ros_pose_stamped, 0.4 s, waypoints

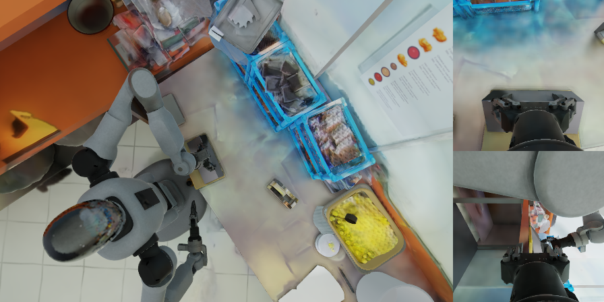R 152 -118 6, 52 86 0, -1 0 100, 46. L 374 29 52, 38 -5 -92, -15 -99 -1, 102. Camera 386 -86 1460, 4 7 -100, 83 -56 0
right_pose: {position: {x: 0.1524, y: -0.1184, z: 0.0060}, orientation: {x: 0.186, y: 0.681, z: 0.682, w: 0.192}}
right_gripper: {position: 0.0458}
left_pose: {position: {x: 0.3740, y: 0.0287, z: 0.0517}, orientation: {x: 0.977, y: -0.076, z: 0.197, w: 0.013}}
left_gripper: {position: 0.1018}

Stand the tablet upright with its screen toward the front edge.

right_pose: {position: {x: 0.1524, y: -0.1186, z: 0.0058}, orientation: {x: 0.187, y: 0.680, z: 0.682, w: 0.192}}
right_gripper: {position: 0.0449}
left_pose: {position: {x: 0.3425, y: 0.0320, z: 0.0506}, orientation: {x: 0.978, y: -0.082, z: 0.192, w: 0.014}}
